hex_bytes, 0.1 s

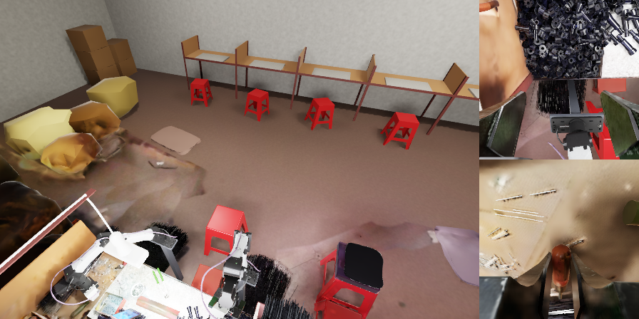R -919 1508 489, 12 99 -7, -53 0 -85, 20. L -53 1190 298, -18 86 -47, -91 3 40, 87. Camera 1500, 0 67 74, 100 0 0

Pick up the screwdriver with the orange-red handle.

7E37FA8007F57FC804FFF800800800800800800000
